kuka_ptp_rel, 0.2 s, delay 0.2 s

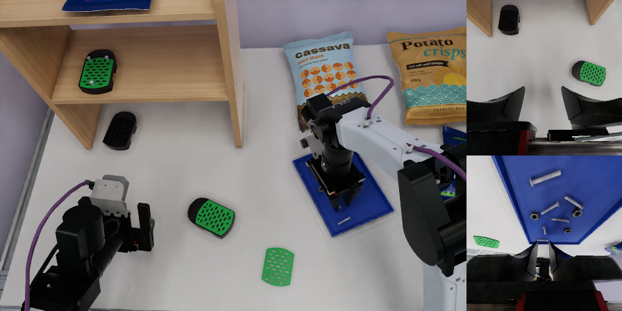R joints 25 121 87 -64 0 0, 294 -169 35, -12 -5 -99, 42 -91 0, 24. L joints -11 37 16 -15 -3 -3, 234 269 88, 81 -9 -58, -11 -99 0, 82. Camera -14 -12 852, 46 9 -88, 4 -100 -8

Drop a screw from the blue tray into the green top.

R: PTP_REL {A1 0.00, A2 1.69, A3 2.07, A4 -0.06, A5 -0.01, A6 -1.75}
R: GRIP(18.1)
